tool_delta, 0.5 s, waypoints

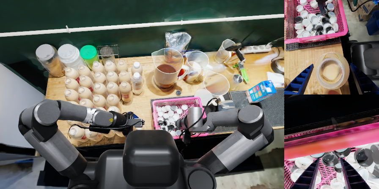R 264 1100 233, 0 100 9, -99 -1 11, 46. L -19 977 198, 60 80 -2, -2 0 -100, 81. Camera 1144, 0 92 38, 100 0 0

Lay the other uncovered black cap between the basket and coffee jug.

R501499511500500501457 L500500500500500500460
